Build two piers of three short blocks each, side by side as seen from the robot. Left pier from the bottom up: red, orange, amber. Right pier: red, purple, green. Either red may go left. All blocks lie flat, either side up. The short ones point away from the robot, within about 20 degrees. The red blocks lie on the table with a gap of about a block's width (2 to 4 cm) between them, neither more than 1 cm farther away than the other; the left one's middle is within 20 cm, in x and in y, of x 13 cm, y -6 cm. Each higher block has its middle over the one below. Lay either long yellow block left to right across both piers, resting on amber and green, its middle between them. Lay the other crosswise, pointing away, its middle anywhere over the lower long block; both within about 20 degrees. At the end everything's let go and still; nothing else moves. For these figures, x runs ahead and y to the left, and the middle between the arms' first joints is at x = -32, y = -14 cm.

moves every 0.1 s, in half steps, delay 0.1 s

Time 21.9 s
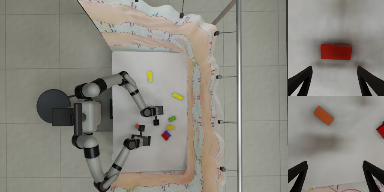C589 R494960172503600502599497485089e436875119 L518988226500600500400500490070e460910280

R546524498502520500500 L500480544500488502500
R550522500502520496500 L500482542500486502500
R552534498504528500500 L498480550500484502500
R544530496504524500500 L500484542500486502500
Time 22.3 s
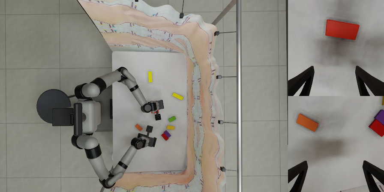C589 R505965170505600502595496468089e442882123 L518984235501600500402501481067e459908286

R538530500506522500500 L500484546500486502493
R552534498506526500500 L498480548500484502493
R544530494502522500500 L498484542500486502500
R538532502504522500500 L498486544500486504500
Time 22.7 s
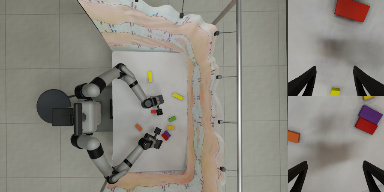C589 R514971168506600504588497453089e447891127 L519981244501600501404501472060e457906291

R552534502506528500500 L498482548498484504500
R544530496502524500500 L500486544500486502500
R538532502504522500500 L498488546500488502500
R548532502504524498500 L496486544498486502500
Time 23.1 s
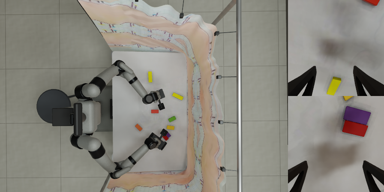C589 R523977169507600507579498439089e451899132 L520978252501600501407501464060e455904296

R544530494502522500500 L498488542500486502500
R530528502502518500500 L496494538500488502500
R530522504504516500500 L494494528498490504500
R528522500502514500500e520508528 L496494528500490502500
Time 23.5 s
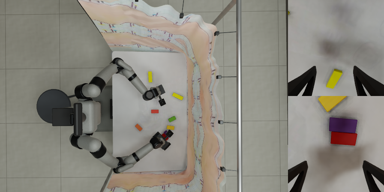C589 R531982167509599507570499428089e455905138 L520975259501600501410501457060e453903299

R522518500502512500500 L496496524500492502500
R520510504502508498500 L496496516498494502500
R520500508 L494500510
R510506504 L494500508
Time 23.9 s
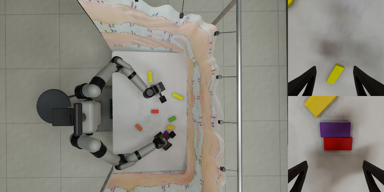C589 R533986167508599507565500424089e458906142 L521975263501600501412502453060e452902301

R508508500500502498500 L494502508500496502500
R508510500 L498500510
R510510502 L498500510498494502500
R506512504 L498500512498494502500
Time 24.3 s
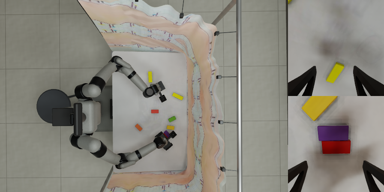C589 R535987167509599507564500423089e458907144 L520974264501600501412501452060e451902302

R504512504502502500500 L496502512e500490504
R504508502 L494502506
R504504500 L500498508
L502498504
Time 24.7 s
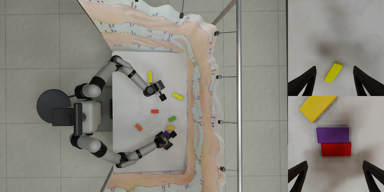C589 R535988167509599507564500423089e459907145 L519975266500600499413499450060e451902302

R504500502 L502498502
hold
hold
hold
hold
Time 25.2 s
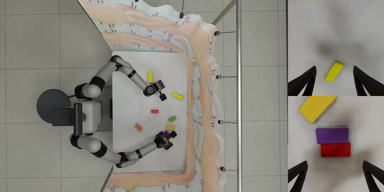C589 R536988167509599508564500423089e459908145 L520975266500600500413500450060e451902302

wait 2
R502516502500498498500
R506532502498496498500
R502538502
R500530506
R500522508
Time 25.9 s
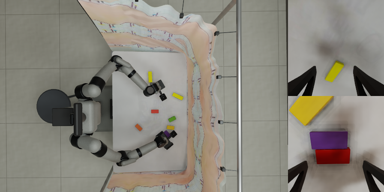C589 R537994167510599507565499424089e459910148 L520975266500600500414500450060e451901302

R500522506
R500512500500500500460
R500504500500500500460
R502498500500500500460
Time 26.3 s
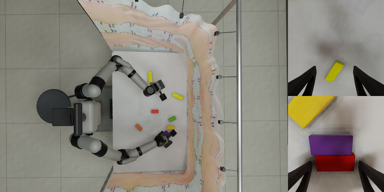C589 R537997168510599507565499424057e460911149 L520975266500600500414500450060e451901302

R502498500500500500460
R502498500500500500460
R502500500500500500460
R500484500
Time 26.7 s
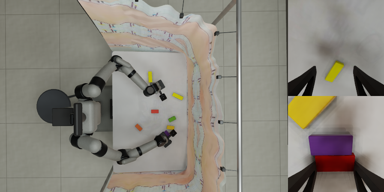C589 R537997168510599507565499424057e460911149 L520975266500600500413500450060e451901302

R500468500
R500450502
R500440492
R496464494
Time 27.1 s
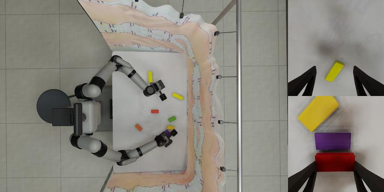C589 R538989169511599508565499424057e460909148 L520975266500600500413500450060e451901302

R494488496
R490502498
R490504498
R490504500
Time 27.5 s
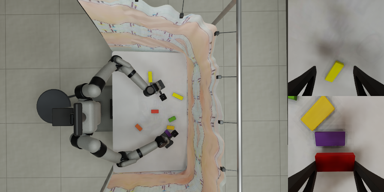C589 R539987168512599508565498424057e460907146 L520975266500600500413500450060e451901302

R490502500
R494500500
hold
hold
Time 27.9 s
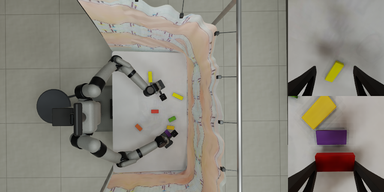C589 R538987168510599508565499424057e459906145 L520975266500600500413500450060e451901302

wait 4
R488498522500484500490
R476494544500468500490
R476494558502460498490
R484490556500460496490
R482494552498460496490
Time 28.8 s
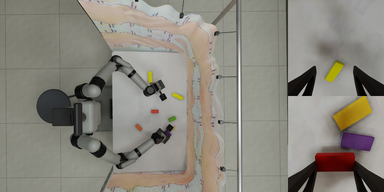C589 R530988179506599510582501442057e458905144 L520975266500600500413500450060e451901302

R480498558500460496490
R480500558502460496490
R480500556500460496490
R480504556500460498490
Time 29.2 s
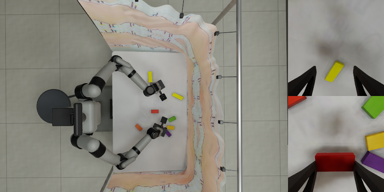C589 R524989190503599511595501467057e459903144 L520975266500600500413500450060e451901302

R482504558502462498490
R494500538502476496490
R496502538502478496490
R496506536500476496490
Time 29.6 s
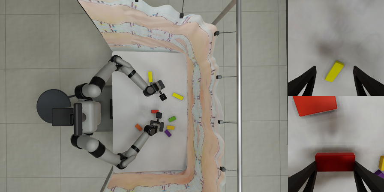C589 R520991196501599511599500486057e459902145 L520975266500600500413500450060e451901302

R492508538502478498490
R496506532502482498490
R502504516500488498490
R504508510500494498490
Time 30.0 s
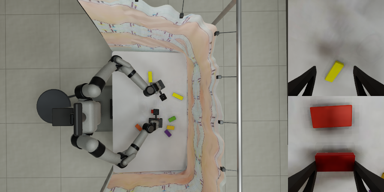C589 R517993202500599512600501498057e460902146 L520975266500600500413500450060e451901302

R508508508
R506510508
R506510510502496498490
R506512510
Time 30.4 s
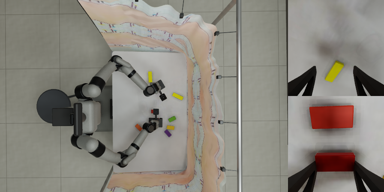C589 R518995202500599512600501499057e460902147 L520975266500600500413500450060e451901302

R506512508
R506508508
R508502508
R510498508
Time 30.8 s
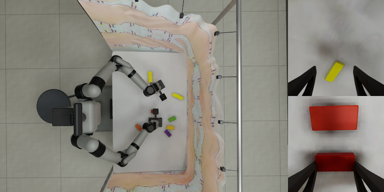C589 R517997202499599512600501499057e460904148 L520975266500600500413500450060e451901302

R510498508
R510498508
R508498506
R506498506
R504500504
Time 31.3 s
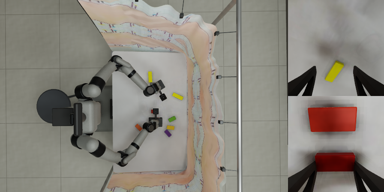C589 R518997202500599512600500500057e460904148 L520975266500600500413500450060e451901302

hold
hold
hold
hold
R500500500500498500518
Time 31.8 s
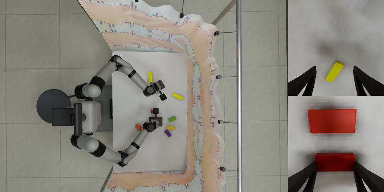C589 R518997203500599512600500500057e460904148 L520975266500600500413500450060e451901302

R500500500500498500518
R500498498500500500516
hold
hold
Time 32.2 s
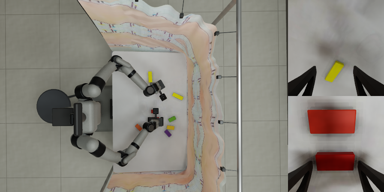C589 R518997203500599512600500501073e460903148 L520975266500600500413500450060e451901302

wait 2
R500478498500504500500
R502456496500508500500
R516454480502520498506
R530466454502532498506
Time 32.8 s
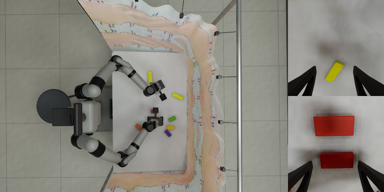C589 R519991204501599514600500495075e460902147 L520975266500600500413500450060e451901302

R534480442504540498507
R530486444504540498505
R526494450504538498507
R528494450504536498506
